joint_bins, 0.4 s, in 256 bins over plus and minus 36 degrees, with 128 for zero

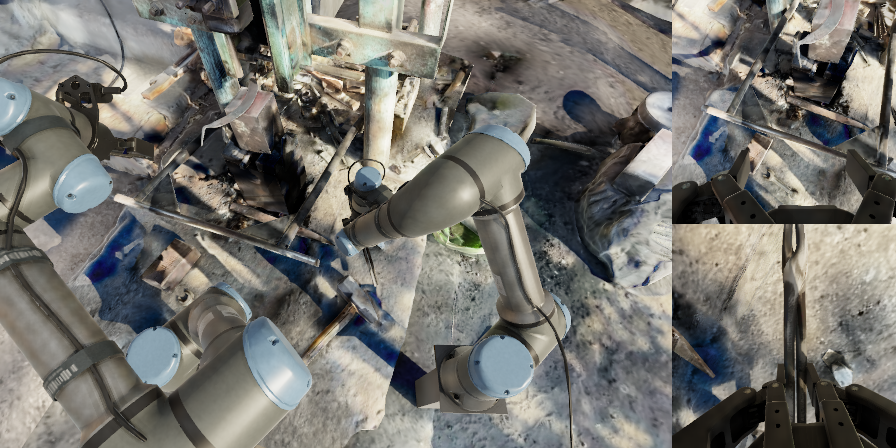R joints -48 -132 -114 -24 91 26, 492 -92 82, 0 2 -100, 26 -97 -2, 21. L joints -45 -54 -112 -85 70 41, 372 421 622, 45 -2 -89, 0 -100 2, 88. Camera -128 -26 1249, 48 1 -88, 2 -100 0

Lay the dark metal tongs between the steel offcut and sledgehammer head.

146 123 99 162 128 97 0 128 128 128 128 128 128 255
